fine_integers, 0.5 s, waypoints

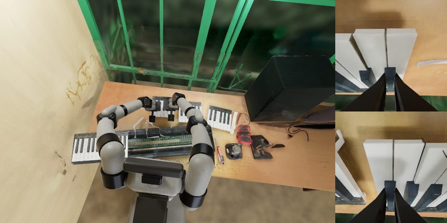R 543 -23 42, 26 1 -97, -6 100 0, 10. L 532 102 42, 37 3 -93, -7 100 1, 11. Camera -112 -42 1230, 47 3 -88, 11 -99 2
54311,-2278,4175,-895,28782,64,1045,53212,10196,4231,-940,27556,255,1058

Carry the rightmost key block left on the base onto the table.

54330,-2404,4019,-965,28783,44,0,53326,10418,3985,-970,27528,216,0
